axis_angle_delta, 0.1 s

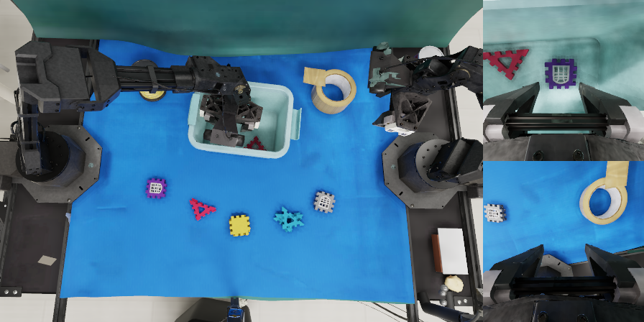R 104 -294 190, 5 21 -98, 98 -18 1, 60. L 110 38 27, -17 8 -98, 18 98 5, 60. Camera -158 20 819, 21 -2 -98, 1 -100 2

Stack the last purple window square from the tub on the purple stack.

right position: 0.0 0.0 0.0; gripper: 6.1
left position: -0.2 0.0 -0.3; rotation: 0.23 -0.09 -0.97 0.3; gripper: 6.1
